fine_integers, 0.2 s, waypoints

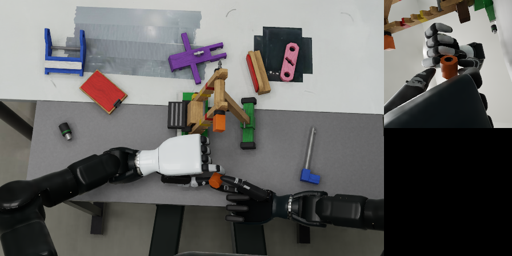R 295 -24 84, 40 84 37, -22 48 -85, 34, tips -11 67 197, -5 118 196, -15 81 136, -37 91 130, -58 103 126. L 311 -29 76, -37 -81 -46, 27 -57 78, 26, tips 18 59 193, 27 138 187, 33 95 136, 54 101 128, 77 112 122. Camera 129 26 1140, 26 1 -96, 3 -100 0
29487,-2437,8362,-10826,5003,-239,3444,-1067,6694,19704,-455,11804,19554,-1502,8090,13596,-3665,9071,12962,-5783,10302,12578,31111,-2925,7558,20970,747,-5692,2553,1781,5931,19322,2651,13823,18730,3264,9463,13561,5442,10109,12760,7664,11179,12190

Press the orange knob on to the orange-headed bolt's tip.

29676,-2032,8562,-10802,4992,-221,4108,-1080,6783,19694,-465,11750,19541,-1501,8090,13596,-3665,9071,12961,-5782,10302,12575,31111,-2925,7558,20971,897,-5646,0,1776,5913,19315,2650,13824,18730,3264,9463,13561,5442,10109,12759,7664,11179,12190
